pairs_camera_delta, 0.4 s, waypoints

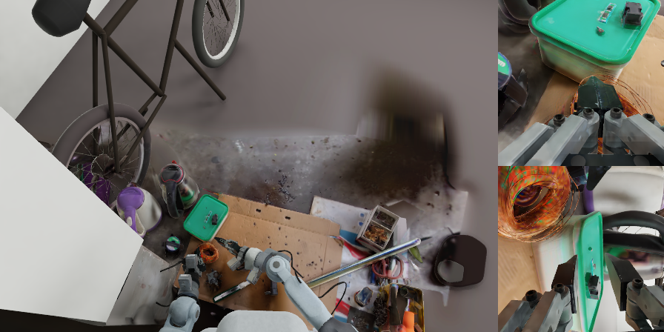R -132 316 1360, -83 -27 50, -27 -59 -76, 27. L -213 349 1353, 3 -52 86, 100 -5 -7, 0. Camera 1439, -1 -48 -88

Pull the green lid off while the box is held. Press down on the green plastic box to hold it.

R: position x=-1 y=+3 z=+3 rotation rx=+0.2 ry=+0.2 rz=-0.4 grip=-1 | L: position x=+0 y=+0 z=+0 rotation rx=-0.1 ry=+0.0 rz=-0.1
